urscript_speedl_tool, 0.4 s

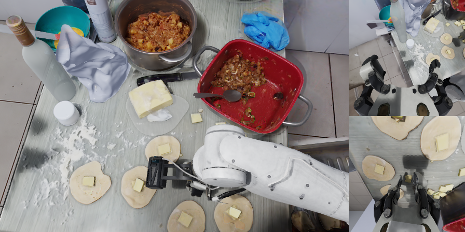R 41 761 150, -22 98 2, 8 0 100, 29. L -410 555 215, 39 58 71, 86 3 -50, 120. Camera 815, 0 92 39, 100 0 0

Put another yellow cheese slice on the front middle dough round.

speedl(in_tool([-0.070, 0.005, -0.015, 0.01, -0.08, 0.05]), a=5) # right
rq_move(197) # right
speedl(in_tool([0.000, 0.000, 0.000, 0.00, 0.00, 0.00]), a=5) # left
rq_move(0) # left
